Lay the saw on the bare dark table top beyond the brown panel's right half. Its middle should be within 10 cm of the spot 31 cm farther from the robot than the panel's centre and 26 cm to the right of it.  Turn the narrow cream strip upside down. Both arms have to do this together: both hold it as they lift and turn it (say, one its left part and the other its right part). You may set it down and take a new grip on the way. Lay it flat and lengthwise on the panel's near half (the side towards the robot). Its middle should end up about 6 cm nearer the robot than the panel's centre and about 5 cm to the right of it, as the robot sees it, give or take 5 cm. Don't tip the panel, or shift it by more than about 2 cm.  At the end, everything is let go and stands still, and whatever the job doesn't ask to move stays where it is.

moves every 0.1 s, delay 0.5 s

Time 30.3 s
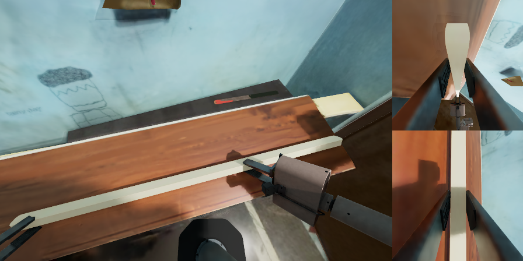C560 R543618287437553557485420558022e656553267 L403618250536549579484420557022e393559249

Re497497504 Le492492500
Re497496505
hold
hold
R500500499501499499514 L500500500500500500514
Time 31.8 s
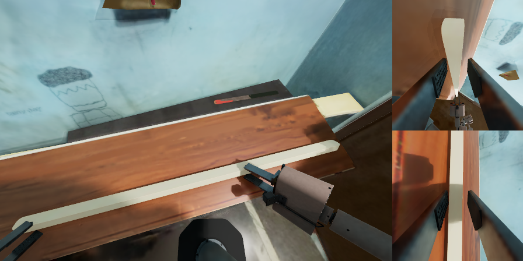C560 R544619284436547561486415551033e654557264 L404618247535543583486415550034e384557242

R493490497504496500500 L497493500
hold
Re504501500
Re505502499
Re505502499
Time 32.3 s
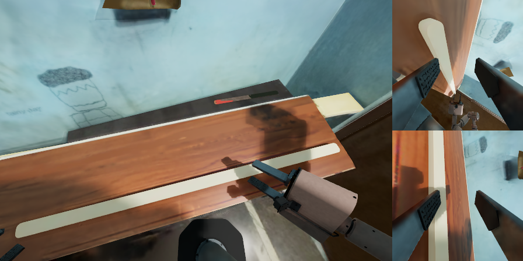C560 R543607281429533562497410544057e631540279 L402607243535544583486415551058e378551240

Re505502499
Re505502499
Re505502499
Re505502499
Re505502499
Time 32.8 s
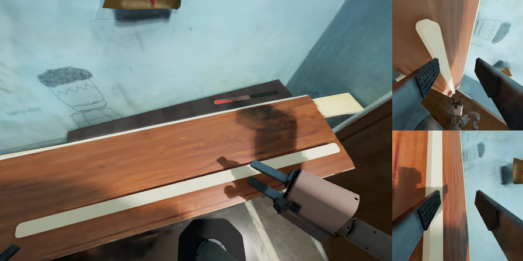C560 R542606280428532561496409542057e626538280 L401605243535544583486415551058e377550240

Re505502499
Re505502499
Re505502499
Re505502499
Re505502499
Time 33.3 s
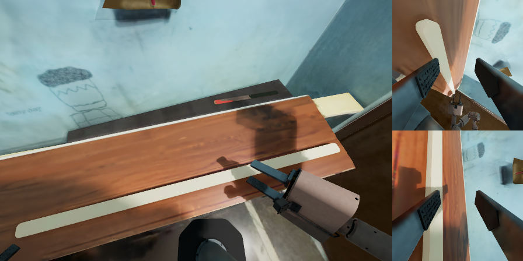C560 R542606280428532561496409542057e626538280 L401605243535544583486415551058e377550240

done
